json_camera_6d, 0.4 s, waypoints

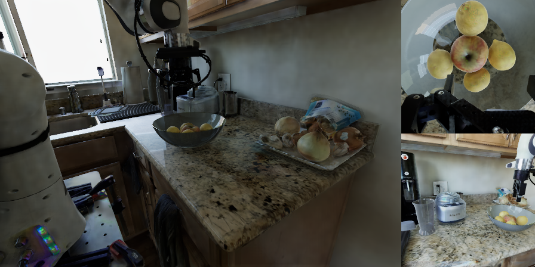R -70 -134 739, 5 93 36, -100 5 2, 88. Camera 333, -5 -93 -36
{"arm": {"position": [-0.070, -0.134, 0.739], "rotation": [-0.001, 0.362, -0.932, -0.999, 0.048, 0.020], "gripper": 0.088}}

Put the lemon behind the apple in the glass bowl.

{"arm": {"position": [-0.070, -0.134, 0.740], "rotation": [-0.001, 0.361, -0.933, -0.999, 0.046, 0.018], "gripper": 0.088}}
